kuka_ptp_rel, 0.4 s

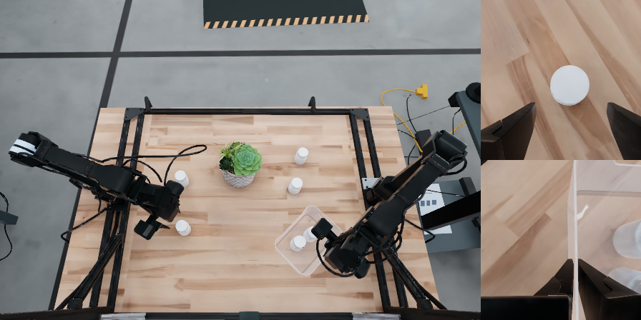R joints 46 80 48 -36 5 -1, -207 -240 97, -21 36 -91, 71 69 11, 2. L joints -17 61 36 -40 8 9, -97 242 107, -23 -39 -89, -87 49 1, 53. Camera -324 28 1060, 41 0 -91, 0 -100 0

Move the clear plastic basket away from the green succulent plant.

R: PTP_REL {A1 -0.63, A2 1.01, A3 -2.31, A4 3.38, A5 -0.98, A6 -0.21}
R: GRIP(0.0)
L: PTP_REL {A1 -5.65, A2 4.04, A3 -2.14, A4 6.90, A5 -6.19, A6 -12.47}
L: GRIP(68.3)
